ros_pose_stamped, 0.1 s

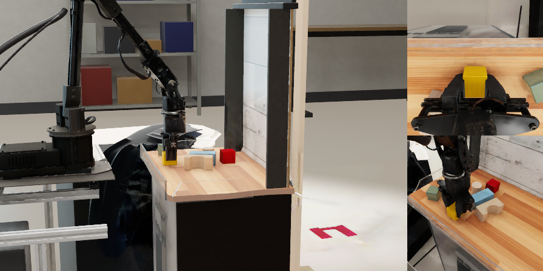R 222 51 25, 1 0 -100, 3 100 0, 28. Camera -47 -1340 357, 24 95 -20, 97 -24 -1
pose: {position: {x: 0.2216, y: 0.0507, z: 0.0253}, orientation: {x: 0.014, y: 1.000, z: -0.002, w: 0.003}}
gripper: {position: 0.0277}

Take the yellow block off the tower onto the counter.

pose: {position: {x: 0.2218, y: 0.0505, z: 0.0245}, orientation: {x: 0.015, y: 1.000, z: 0.001, w: 0.006}}
gripper: {position: 0.0560}
